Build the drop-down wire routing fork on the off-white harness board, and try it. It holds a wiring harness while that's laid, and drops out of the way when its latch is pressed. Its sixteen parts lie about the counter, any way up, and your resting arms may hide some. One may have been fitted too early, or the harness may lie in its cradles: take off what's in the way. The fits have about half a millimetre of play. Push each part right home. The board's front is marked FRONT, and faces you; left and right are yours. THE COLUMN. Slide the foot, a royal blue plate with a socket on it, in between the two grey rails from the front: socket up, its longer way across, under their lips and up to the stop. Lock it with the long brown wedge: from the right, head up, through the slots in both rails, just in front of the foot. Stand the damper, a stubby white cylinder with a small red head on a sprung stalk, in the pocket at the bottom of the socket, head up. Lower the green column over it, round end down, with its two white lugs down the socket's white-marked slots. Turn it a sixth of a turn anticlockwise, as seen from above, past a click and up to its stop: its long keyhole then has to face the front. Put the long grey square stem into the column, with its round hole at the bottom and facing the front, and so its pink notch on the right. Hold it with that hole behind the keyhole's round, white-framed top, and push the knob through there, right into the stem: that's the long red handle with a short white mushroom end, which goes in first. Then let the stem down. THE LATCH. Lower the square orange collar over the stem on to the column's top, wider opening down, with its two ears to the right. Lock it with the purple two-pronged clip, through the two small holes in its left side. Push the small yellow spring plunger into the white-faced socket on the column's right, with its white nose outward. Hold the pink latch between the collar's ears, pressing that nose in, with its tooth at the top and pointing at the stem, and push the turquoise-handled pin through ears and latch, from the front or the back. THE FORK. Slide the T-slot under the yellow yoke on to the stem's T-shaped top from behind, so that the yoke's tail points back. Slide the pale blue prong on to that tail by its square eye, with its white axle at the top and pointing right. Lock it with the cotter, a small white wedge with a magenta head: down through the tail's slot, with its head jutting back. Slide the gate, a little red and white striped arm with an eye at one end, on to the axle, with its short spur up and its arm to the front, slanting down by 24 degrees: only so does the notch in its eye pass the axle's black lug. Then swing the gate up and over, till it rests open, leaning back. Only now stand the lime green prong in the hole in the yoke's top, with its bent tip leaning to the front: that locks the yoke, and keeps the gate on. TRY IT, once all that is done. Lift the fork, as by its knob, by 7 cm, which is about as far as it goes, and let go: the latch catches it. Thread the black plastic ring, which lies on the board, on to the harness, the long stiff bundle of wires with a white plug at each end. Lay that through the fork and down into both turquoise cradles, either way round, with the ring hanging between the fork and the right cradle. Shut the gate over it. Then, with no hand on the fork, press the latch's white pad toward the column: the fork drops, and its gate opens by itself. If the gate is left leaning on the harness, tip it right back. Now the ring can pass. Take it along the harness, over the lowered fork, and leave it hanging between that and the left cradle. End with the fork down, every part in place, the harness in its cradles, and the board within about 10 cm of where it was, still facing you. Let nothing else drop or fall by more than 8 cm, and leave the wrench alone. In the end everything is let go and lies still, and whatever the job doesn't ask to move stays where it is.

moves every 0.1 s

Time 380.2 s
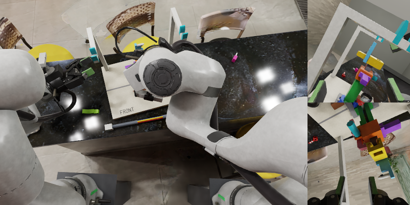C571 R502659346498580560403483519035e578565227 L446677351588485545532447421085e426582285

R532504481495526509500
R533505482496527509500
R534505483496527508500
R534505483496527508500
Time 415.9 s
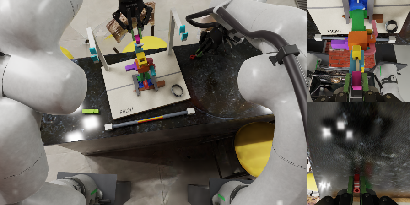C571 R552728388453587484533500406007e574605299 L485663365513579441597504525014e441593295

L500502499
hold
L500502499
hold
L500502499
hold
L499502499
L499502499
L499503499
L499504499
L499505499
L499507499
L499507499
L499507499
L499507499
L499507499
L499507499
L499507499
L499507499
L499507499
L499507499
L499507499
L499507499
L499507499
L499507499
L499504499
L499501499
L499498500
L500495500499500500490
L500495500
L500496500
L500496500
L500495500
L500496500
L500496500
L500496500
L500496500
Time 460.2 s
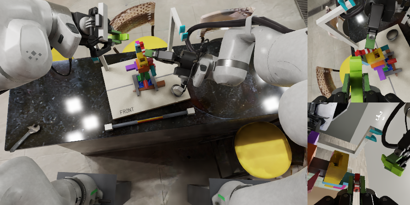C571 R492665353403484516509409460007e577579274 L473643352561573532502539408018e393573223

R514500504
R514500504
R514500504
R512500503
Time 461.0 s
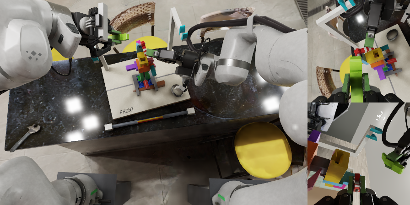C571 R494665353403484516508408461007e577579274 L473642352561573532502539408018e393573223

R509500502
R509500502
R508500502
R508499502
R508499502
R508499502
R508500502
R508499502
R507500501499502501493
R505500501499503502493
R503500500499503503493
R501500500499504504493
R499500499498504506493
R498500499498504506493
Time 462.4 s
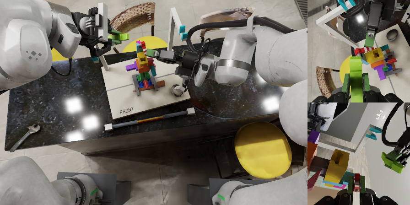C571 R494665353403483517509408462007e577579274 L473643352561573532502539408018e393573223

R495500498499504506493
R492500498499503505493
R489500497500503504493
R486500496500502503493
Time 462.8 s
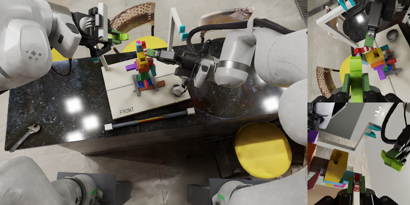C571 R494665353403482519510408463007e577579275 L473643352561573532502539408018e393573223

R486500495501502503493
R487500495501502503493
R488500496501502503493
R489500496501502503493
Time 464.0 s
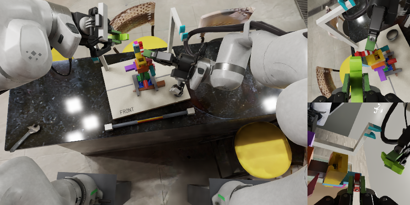C571 R491665352404479521512408462007e576580275 L473643352561573532502539408018e393573223

R497500498
R497500498
R497500498
R497500498
R497500498
R498500498
R498501498
R498501498
R498501498
R498501498
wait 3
R500500499500499498493
R500500500501499496493
R500500500501498494493
R501499500501498492493
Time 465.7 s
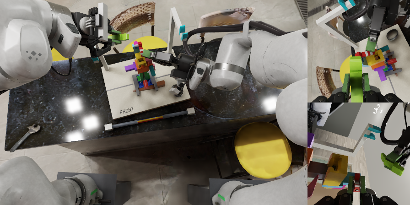C571 R491665352404480520512408462007e576579275 L473643352561573532502539408018e393573223

R501499500501497490493
R502498501501497489493
R499499501500498490493
R499499502500499492493
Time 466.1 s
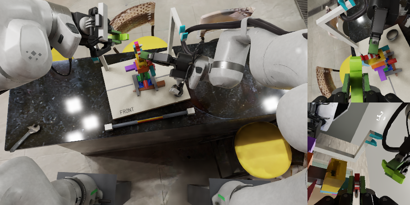C571 R488665351403485516507409460007e575578273 L473643352561573532502539408018e393573223

R501499505499501494493
R500499503499501496493
R497499502499501496493
R495500501499501496493
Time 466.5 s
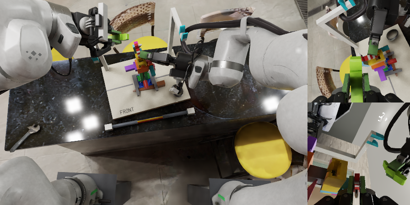C571 R488665351402486517506409460007e575578273 L473643352561573532502539408018e393573223

R495499501499501496493
R496499501499501497493
R496499501499500497493
R496499500499500497493
R496499500499500497493
R496499501499500497493
R496499501499500497493
R496499501499500497493
R496499501499500497493
R496499501499500497493
R496499501499500497493
R496499501499500497493
R496499501499500497493
R498498499493500495493
R500496498488500494493
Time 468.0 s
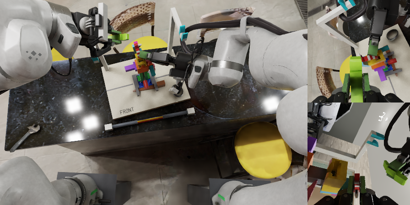C571 R488665351402487517506408462007e575577272 L473643352561573532502539408018e393573223

R500494498482500492493
R501493497479501490493
R500493496478502489493
R500492496477502489493
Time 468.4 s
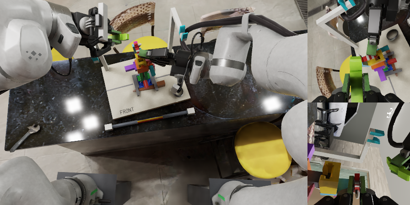C571 R488664351402496518501402480007e574574266 L473643352561573532502539408018e393573223

R500492496477502489493
R500492497477502489493
R500492497477503490493
R500492498477503490493
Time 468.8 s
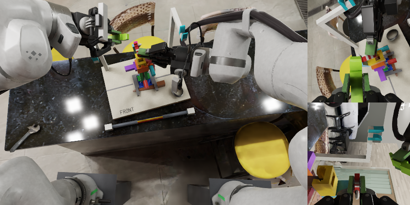C571 R487662351402508519492400502007e573571258 L473643352561573532502539408018e393573223

R501493498483502492527
R501495498489501494527
R501497499494501496526
R509502505496503496517
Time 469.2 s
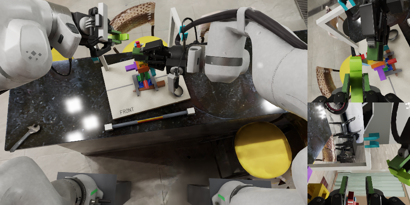C571 R483659347402512515490401511030e572569254 L473643352561573532502539408018e393573223

R517505511497505496507
R520505513498506496500
R518503512498505497500
R514500508499503498500
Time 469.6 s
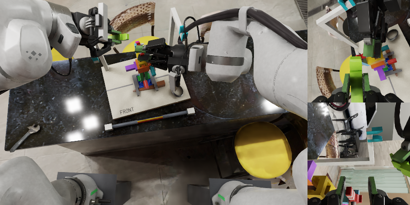C571 R486661350403515519487402514034e572569253 L473643352561573532502539408018e393573223

R508500503
R503500500
R500501498
R499501497
R496497499500504500500
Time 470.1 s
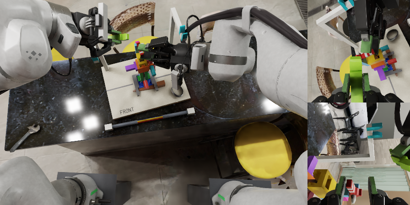C571 R488661351403516520487402514034e572569252 L473643352561573532502539408018e393573223

R493491501500509500500
R489486502500513500500
R486483501501515500500
R488481500501512500500
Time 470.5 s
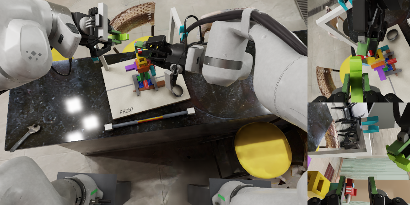C571 R486657352406517530488402517034e571568248 L473643352561573532502539408018e393573223

R491481501501508500500
R494483505501505501500
R495485509501503501500
R494490511
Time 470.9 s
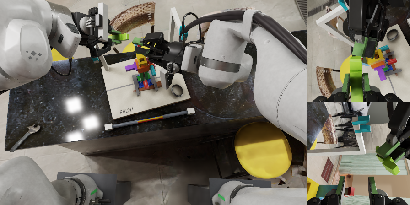C571 R485653352408517534488402516034e571567242 L473642352561573532502539408018e393573223

R493493513
R491495514
R491496515
R491498513
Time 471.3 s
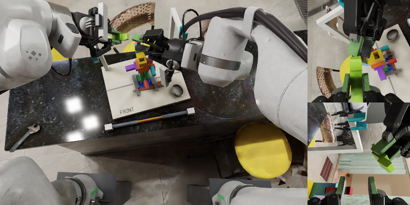C571 R485651354408517535488402515034e571567242 L473642352561573532502539408018e393573223

R491500511
R491502510
R491503509
R492503508
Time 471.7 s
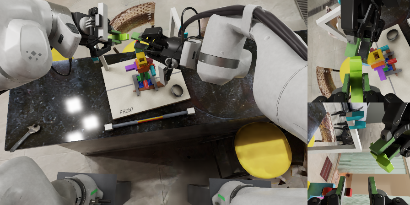C571 R483651355408517535488402516034e571567243 L473642352561573532502539408018e393573223

R494502506
R497501504
R499500502
hold
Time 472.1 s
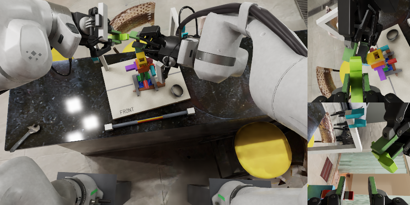C571 R482651357408516535489402517034e570567246 L473643352561573532502539408018e393573223

hold
R501499499
R501499498
R501499498
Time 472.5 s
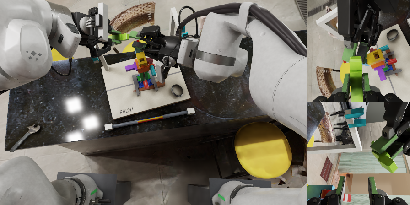C571 R482651357408516535489402517034e570567246 L473643352561573532502539408018e393573223

R501499498
R501499498
R501499498
R501499498
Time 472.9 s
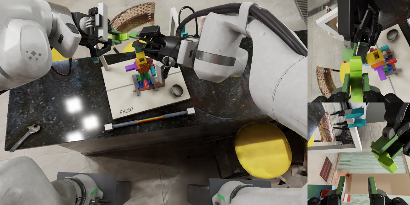C571 R482651357408516536489402516034e570567246 L473643352561573532502539408018e394573223

R512497494 L500501499502501508490
R523495489 L501501499504502516490
R537496485501499500500 L501501500505503521490
R548497481501496499500 L501503501504503523490
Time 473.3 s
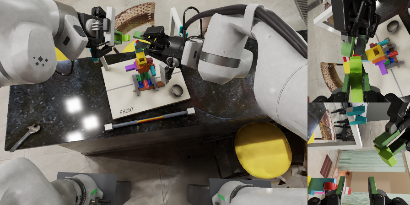C571 R487651356409517537488402515034e571567243 L474641351552578535494544411018e397572220

R542497481501495500500 L500505502501502519490
R542503481502490500527 L499505504500502518490
R541509481503486499527 L499504505501503519490
R538512483503485499524 L499503505501503518490
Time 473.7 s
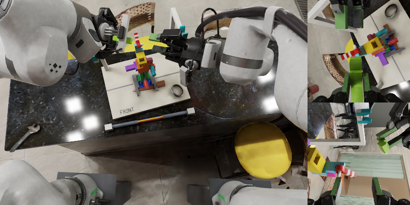C571 R499652353407518531484402510051e574566241 L475642350538584538483547413018e403570219

R541515486504485499536 L500502504501503519490
R541519487505483499527 L500502504501503520490
R536519489505484499518 L499502504501503518490
R538520492505483499510 L500502504502503519490
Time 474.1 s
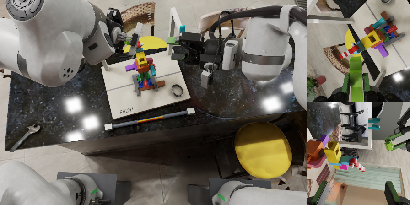C571 R511656350404520520479402501082e577567244 L476642350525588540471547416018e408569218

R539520493506482499500 L500503504503504520490
R532517495504484499500 L499502504502503517490
R531516496505482499500 L501503504504504519490
R530516494506479498500 L501503504505505521490
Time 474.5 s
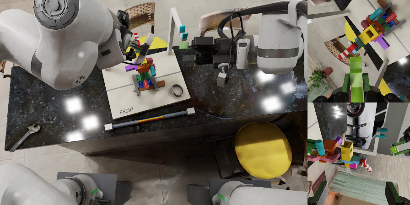C571 R521660348403523507476403490083e580568251 L477643349512588545458546421018e412568218

R522512495504483499500 L502504503507506523490
R515508497501489501500 L503504503508506524490
R508505496498493502500 L503505503509506524490
R506504494498494502500 L503506502510506523490
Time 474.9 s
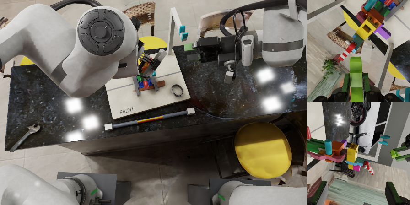C571 R524662349403525501476404484083e581570256 L480644349497584554442543431018e417568217

R506502493498495501500 L503507502511506523490
R506502493498495501500 L502508501512506522490
R505502495498496501500 L501508501513506522490
R504501498498498501500 L501507502513506521490
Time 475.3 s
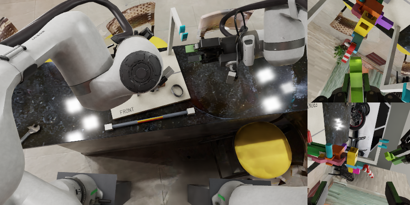C571 R525663348403524497477404484083e582570258 L483646348485573566427537442018e422567216

R502501500 L501507503514505521490
L501506504515505520490
L501506504516505520490
L501505505517504520490
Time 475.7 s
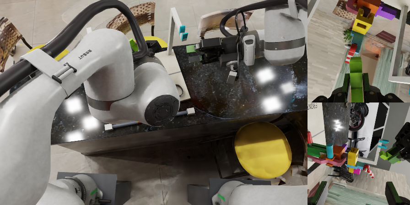C571 R526663348403523496477404485083e582571259 L485649347478558579416529455018e427568216

L501504506516503519490
L501503506516503518490
L501502507515503516490
L501501508515502514490
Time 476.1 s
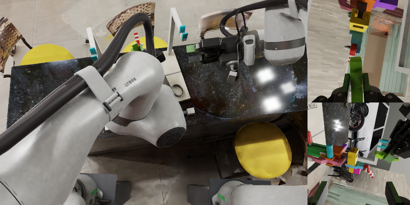C571 R526663348403523496477404485083e582571259 L487651347474540588409520464018e431567217

L501501508514502514490
L502501508514502513490
L502502508514501513490
L502502508515501513490
